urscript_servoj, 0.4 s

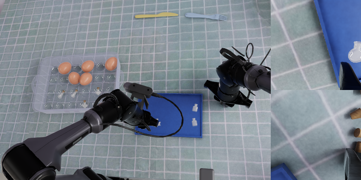R joints 37 110 -66 0 48 67, 279 -93 13, -2 -1 -100, -52 -86 2, 13. L joints -37 80 -41 10 49 -22, 208 177 49, 11 -3 -99, -33 -95 -1, 28. Camera -30 7 863, 38 21 -90, 6 -98 -21
servoj([0.6382, 1.9205, -1.1564, 0.0022, 0.8462, 1.1691]) # right
rq_move(222) # right
servoj([-0.6513, 1.3979, -0.7192, 0.1710, 0.8558, -0.3763]) # left
rq_move(184) # left

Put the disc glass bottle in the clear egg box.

servoj([-0.6719, 1.4198, -0.7037, 0.1863, 0.8156, -0.3946]) # left
rq_move(185) # left
